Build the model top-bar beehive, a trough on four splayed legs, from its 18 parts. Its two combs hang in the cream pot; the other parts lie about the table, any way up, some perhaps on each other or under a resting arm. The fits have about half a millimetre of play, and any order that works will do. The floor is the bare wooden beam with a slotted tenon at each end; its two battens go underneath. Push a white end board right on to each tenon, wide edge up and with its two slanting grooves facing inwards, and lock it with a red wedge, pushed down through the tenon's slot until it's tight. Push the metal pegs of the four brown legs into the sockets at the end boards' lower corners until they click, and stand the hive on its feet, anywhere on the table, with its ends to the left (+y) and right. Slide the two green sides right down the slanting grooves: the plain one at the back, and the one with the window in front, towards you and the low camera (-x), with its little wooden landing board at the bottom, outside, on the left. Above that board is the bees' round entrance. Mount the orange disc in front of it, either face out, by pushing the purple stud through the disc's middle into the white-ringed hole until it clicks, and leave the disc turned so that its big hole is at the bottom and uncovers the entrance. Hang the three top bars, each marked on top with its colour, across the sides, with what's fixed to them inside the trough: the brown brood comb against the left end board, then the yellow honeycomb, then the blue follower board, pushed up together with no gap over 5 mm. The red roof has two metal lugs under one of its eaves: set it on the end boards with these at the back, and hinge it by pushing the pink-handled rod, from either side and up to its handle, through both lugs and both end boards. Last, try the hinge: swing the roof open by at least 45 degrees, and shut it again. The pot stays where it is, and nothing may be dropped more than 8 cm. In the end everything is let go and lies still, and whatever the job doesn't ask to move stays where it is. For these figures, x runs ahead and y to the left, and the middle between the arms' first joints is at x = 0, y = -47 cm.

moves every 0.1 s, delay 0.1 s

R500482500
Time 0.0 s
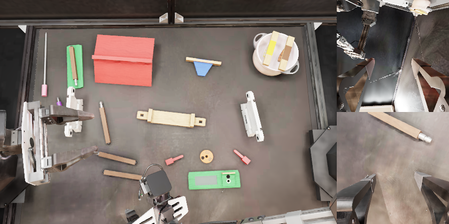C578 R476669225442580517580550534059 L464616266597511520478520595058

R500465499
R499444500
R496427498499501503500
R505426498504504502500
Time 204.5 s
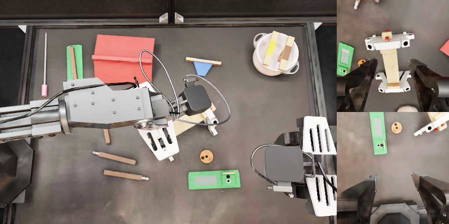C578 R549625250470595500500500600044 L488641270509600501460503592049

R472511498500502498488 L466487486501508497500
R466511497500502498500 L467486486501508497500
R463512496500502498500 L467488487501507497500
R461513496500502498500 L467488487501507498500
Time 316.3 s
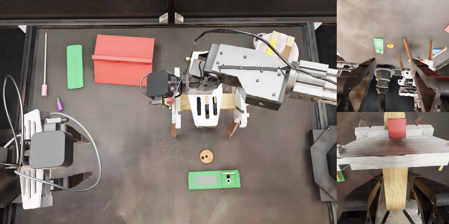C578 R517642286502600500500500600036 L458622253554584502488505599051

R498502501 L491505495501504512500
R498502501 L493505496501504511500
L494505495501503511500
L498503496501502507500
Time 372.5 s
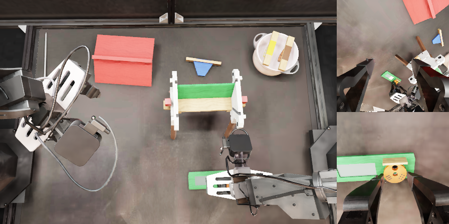C578 R537672239500600500600500503034 L460618277527595511559474576057

R500502501
R500500500
R500500500
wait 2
R501501500500500500514
R500500500500500500512
R501500500500500500511
hold
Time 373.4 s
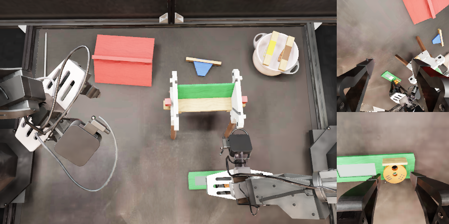C578 R537672239500600500600500503045 L460618277527595511559474576057

hold
hold
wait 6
R499485500 L493509501503502503464
R499470500 L487517502507505507464
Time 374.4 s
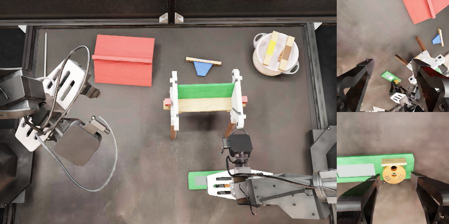C578 R537672239501600500600499503046 L459619278526596512560474576045

R497469500 L487516502506505506477
R491465500500499502500 L486516501507506507495
R487462500499498502500 L483519502508506508500
R484458500499497503500 L481522502509507509500
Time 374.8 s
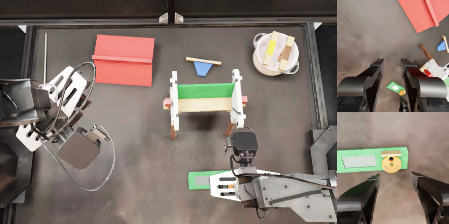C578 R537661239501600500600499504046 L454626279518597519567474570022

R477459501499494505500 L480522502510507509500
R471462503499492506500 L479523502510508509500
R468464504499491506500 L480522503510507509500
R464469507499490507500 L479523503510507510500
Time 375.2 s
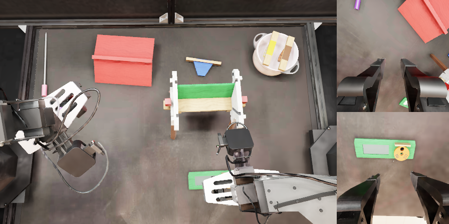C578 R529648239496600499599504514046 L447634280509595528576475560022

R461474508500488508500 L479523504510507510500
R460479508500488508500 L480523504509507510500
R459482510500488508500 L479524504510507510500
R457484511501487508500 L478526504511507511500
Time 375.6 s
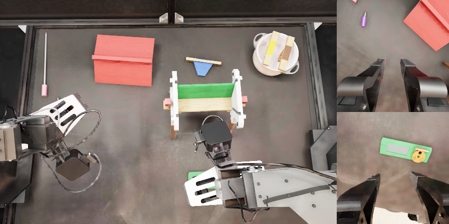C578 R519642241490599497596511527046 L441640281502593537582477552022

R460485511501488508500 L480525503510507511500
R459487512502488508500 L479525504510507511500
R457488514502488509500 L479525505510507511500
R460489513502489509500 L480523504510507511500
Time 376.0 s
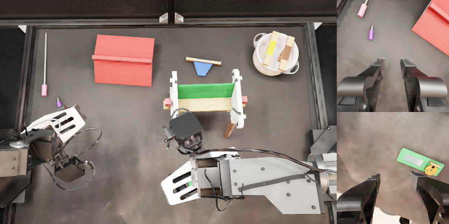C578 R505638245482598497588518545046 L434650282493587549589483542022

R460488516503489509500 L479524505510507512500
R459487517503487510500 L478525504511508512500
R463487516503489509500 L480523504510508511500
R463488519504489509500 L482520504509507510500
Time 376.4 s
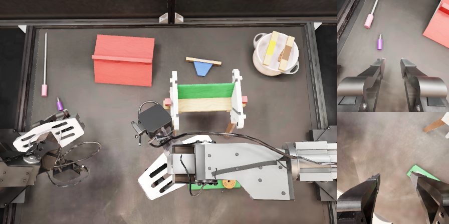C578 R494636250475597497579523557046 L428657283488581558593489535022

R461487519505487510500 L482519505509507509500
R464487517504489510500 L484516504507506508500
R464487520505490510500 L485513504506505508500
R462485523506488511500 L486512504506504507500
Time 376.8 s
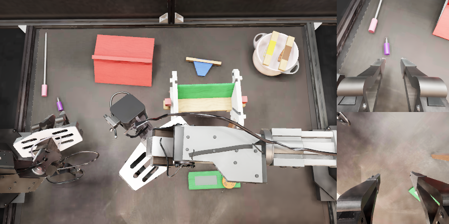C578 R482635256466594497566526570046 L423664284485574566596495528022

R467486521506490509500 L487510503505504506500
R467486523507490510500 L492506502504503504500
R465485523508488510500 L494502501502502503500
R470485521507490509500 L495501501501501503500
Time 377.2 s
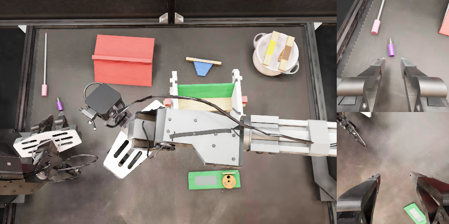C578 R472633263458591499552525582046 L421666284484571569597498525022

R471485524507490509500 L496500502
R468483527509488511500 L496500501
R473484523507491510500 L496500501
R473483525508491510500 L496500501
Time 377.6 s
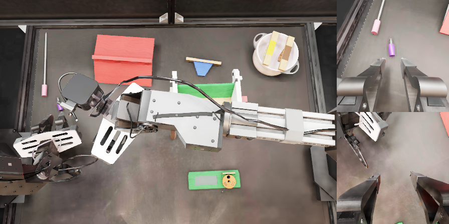C578 R464632270452588501540521589046 L421666284483571569597498525022

R472484528510490510500 L497500501
R477483522508492509500 L498500501
R480484523508493508500
R481483521508493508500
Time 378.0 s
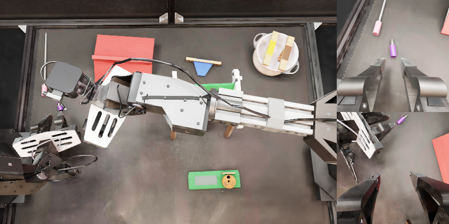C578 R457631279445584504527513596046 L420666285483570569597499525022

R481483519508493508500
R486484514505496507500
R489483512504497506500
R489484510504496506500
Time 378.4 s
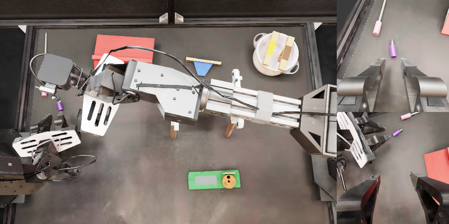C578 R453631284442581506520507598046 L420666285483570569597500525022

R490483510504497506500
R491483510504497506500
R493483508502498505500
R493484507502498505500
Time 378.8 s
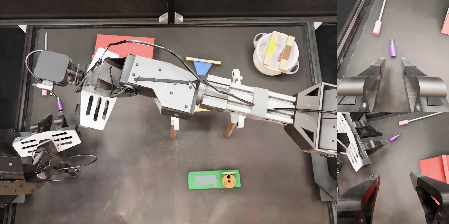C578 R451631286440580507516503599046 L420666285483570569597500525022

R492485508503499505500
R492485509503498505500
R493484507503498505500
R495484505502499505500
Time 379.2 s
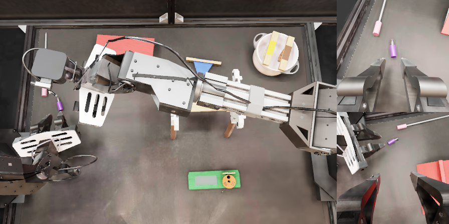C578 R450631289439579507513500599046 L420666285483570569597500525022

R496484503501500505500
R496486502500500504500
R498486501500500503500
R498486500500500503500
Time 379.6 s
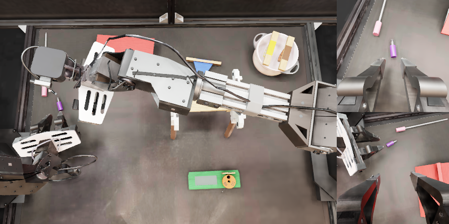C578 R449630289437578508512500599046 L420666285483570569597500525022

R498488502500501503500
R498489501
R498490501
R499493501
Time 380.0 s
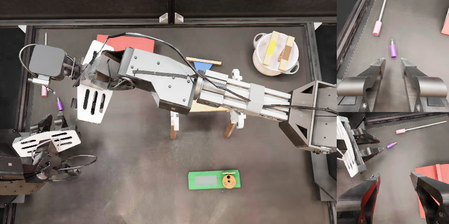C578 R449628290436577508512500599046 L420666285483570569597500525022

R500495499
R500496500
R500496499
R501496500
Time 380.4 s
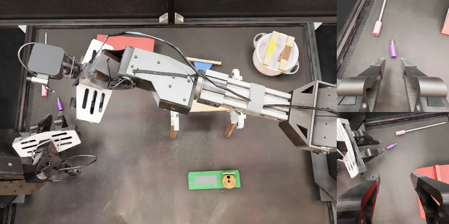C578 R448628290436576508513500599046 L420666285483570569597500525022

R500497499
R501497499
hold
hold
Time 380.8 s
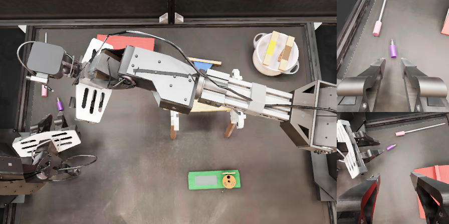C578 R448626290435576508513500599046 L420666285483570569597500525022

hold
R500503500
R500503500
R500503499
R501504500
R500502500
hold
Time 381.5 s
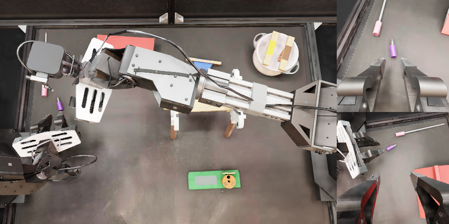C578 R449626290435576508513501599046 L420666285483570569597500525022

hold
L500501502500499500500
L499503505501497500500
L499505506500496500500
L500505506500495499500
L501505507500495499500
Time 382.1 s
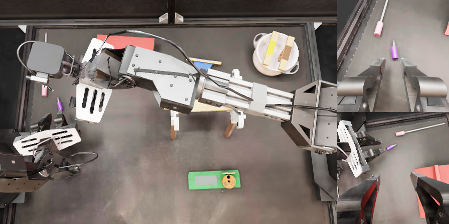C578 R449626290435576508513501599046 L419667286480570569596501528022

L503503507501496499500
L503503507501495498500
R500502499 L503503507501495498500
R500503501 L503504506500495499500
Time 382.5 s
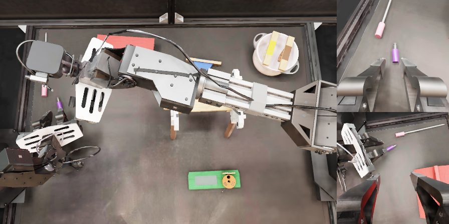C578 R449626290435576508513500599046 L418669288476570568595500533022

R500503500 L503504506500497499500
R500503500 L502505507
R500502500 L502504506
R500502500 L501505506
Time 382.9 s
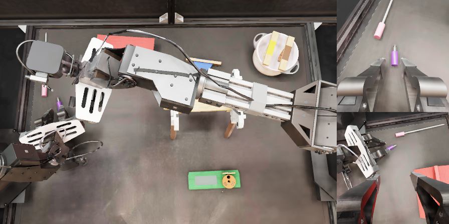C578 R449626290435576508513500599046 L418671290475570567594500535022

R501503500 L499505506
L499505505
L498504505
L497504505
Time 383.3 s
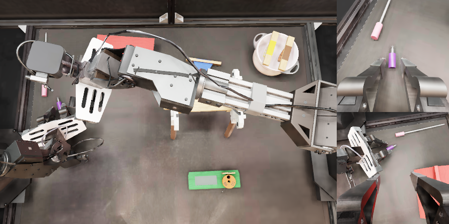C578 R448626290435576508513500599046 L419672292476570567594499535022

R500502499 L497505503
L498504502
L498504501
L498504501
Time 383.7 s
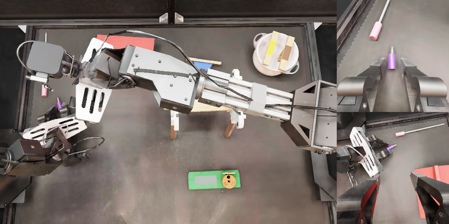C578 R449626290435576508513500599046 L419673292476570567594499535022

L499504501
L498504501
L498504501
L498503501
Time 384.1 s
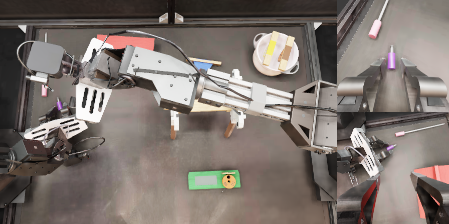C578 R448627290435576508513500599046 L419675293476570567594499534022

L498504500
L500500500
hold
L499499500
R500498500 L500499500
L500498500
hold
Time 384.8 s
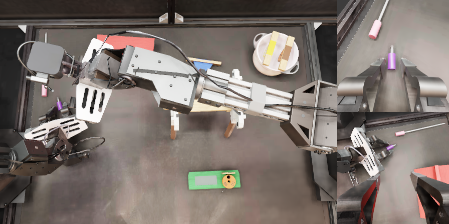C578 R449627290436576508513500599046 L418675293475570567594500534022

L500498501
L501498501500500499477
L501498501500500499477
R500499502 L501498500500500499490
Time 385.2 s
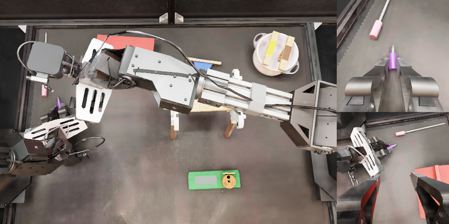C578 R449627290436576508513501599046 L418674293475570567594500535011

R500499501 L500499500500500500490
R500499501 L500500500500500500490
R500499501
R500499500
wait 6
R505506487499502498500
R509511474498505495500
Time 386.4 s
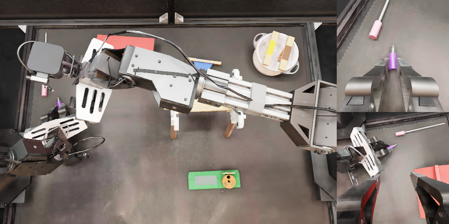C578 R449629290437577509514501599046 L418674293475570567594500535011

R508508473498504496500
R509503465499503496500
R514505464499505496500
R516507464499506495500
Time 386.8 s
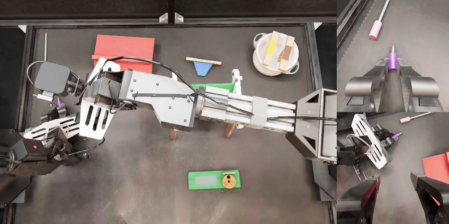C578 R453634281443581511522503598046 L418674293475570567594500535011

R518507462499505495500
R520508463500505495500
R522508465500505496500
R523507466501505496500
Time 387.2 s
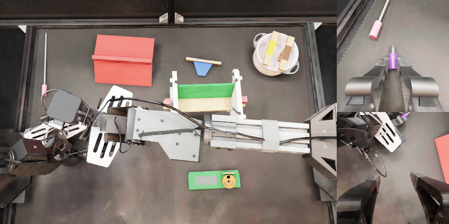C578 R458638270449585513529503596046 L418674293475570567594500535011

R525507466502505497500
R526508467502505497500
R527508468502504497500 L502489499
R529509469502504497500 L503477499
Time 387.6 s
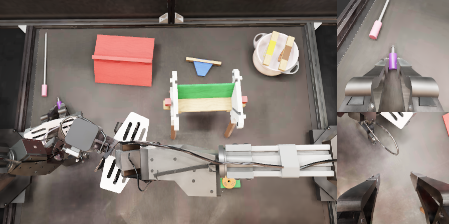C578 R468643258454587518537500593046 L418673293475570567594500535011

R529508471503504498500 L505471498499500499490
R531509473503504498500 L516471493496498495490
R533508474503503499500 L527472488493497492490
R533508476504503499500 L533473485491496491490
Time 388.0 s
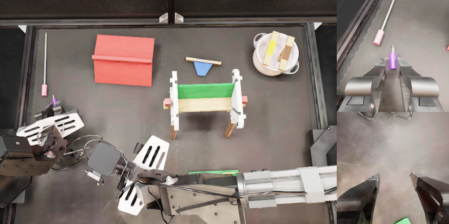C578 R478647249458588523543498590046 L421664291475573564593499537011

R534509478504503499500 L536474484491496490490
R535510478504502500500 L537475483490496490490
R536510480504502500500 L538475483490496490490
R537510481504501501500 L539475483490496489490
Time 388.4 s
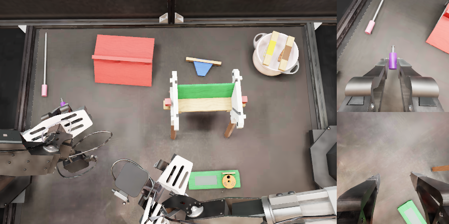C578 R489650242459587527548495588046 L432656286479581554590495543011

R538510483504501501500 L539474482490496489490
R539511484505501501500 L539474483490497489490
R539511485505501501500 L540473483490496489490
R540511488505500501500 L540472483490496489490
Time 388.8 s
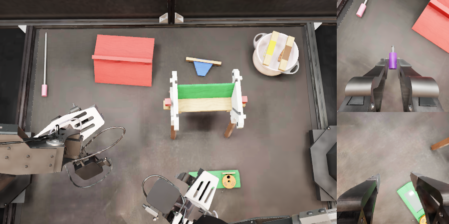C578 R500653237458585531551494586046 L442649282484588545587491548011

R540512489504499502500 L540473482490496489490
R541512492504499502500 L540475482490496489490
R542512493504499503500 L541477482489496489490
R542513494504498503500 L541478482489497489490
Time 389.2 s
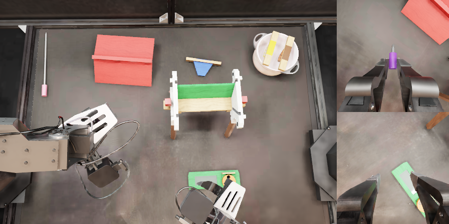C578 R513656233455583534552494585046 L453641276492594534583488554011

R543513497504497503500 L542481482489496489490
R543514499503497503500 L543482481489495488490
R542514501503497503500 L542484481489496489490
R540515503503496502500 L543486482489495488490
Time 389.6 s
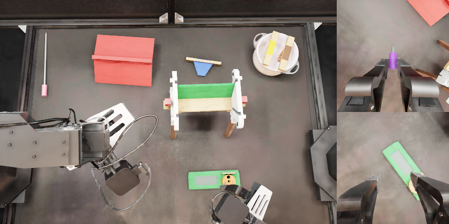C578 R529659231449579533552497585046 L467636270502598520578486561011

R539514505503496502500 L545489481488495488490
R536514506503496502500 L544490482489495488490
R531513507503496501500 L544493482489494487490
R527512508503496501500 L545495481488494487490
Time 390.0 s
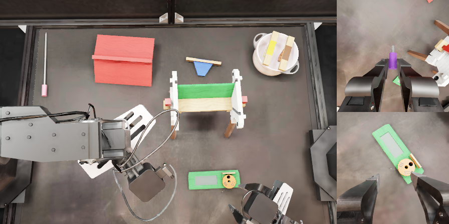C578 R540662231445577531549500587046 L480635264511599508572486568011

R524511508502497500500 L544496482489495487490
R521511507502497500500 L544498482489495487490
R519510508503498500500 L545500482489495487490
R517510509503498499500 L545501482488495487490
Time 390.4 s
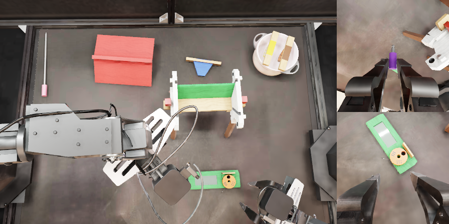C578 R545663232442577529548503588046 L491637259521598498567487573011

R513508508504498499500 L544503482489495487490
R508507507504499499500 L544505482489494487490
R506506506504499498500 L544506483489494487490
R506506506504499498500 L544506483489494487490
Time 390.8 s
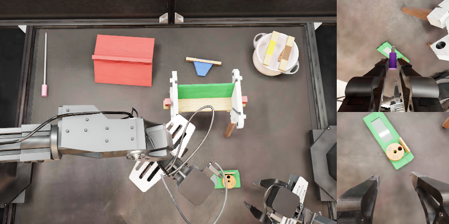C578 R548664232441576527547504588046 L505643253533593487560490579011

R506507507504499498500 L544506481488495487490
R505506506504499498500 L544505482489495486490
R504505505504500498500 L544505482489495486490
R503504504 L545504482489494486490
